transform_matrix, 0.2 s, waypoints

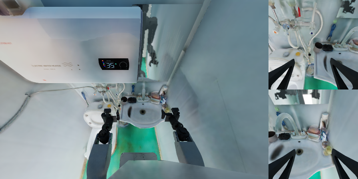R 452 -233 401, 93 3 -36, 2 -100 -3, 89. L 443 245 413, 94 1 -34, 2 -100 3, 89. Base. Camera 156 59 1021, 66 0 -75, 0 -100 0
right matrix: 0.360 0.023 0.933 0.452 -0.016 -0.999 0.031 -0.233 0.933 -0.026 -0.360 0.401; gripper: 0.089
left matrix: 0.343 0.023 0.939 0.443 0.035 -0.999 0.012 0.245 0.939 0.028 -0.344 0.413; gripper: 0.089
base: 0.000 0.000 0.000

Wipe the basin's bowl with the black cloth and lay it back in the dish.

right matrix: 0.361 0.023 0.932 0.452 -0.016 -0.999 0.031 -0.233 0.932 -0.026 -0.360 0.401
base: 0.007 -0.001 0.000
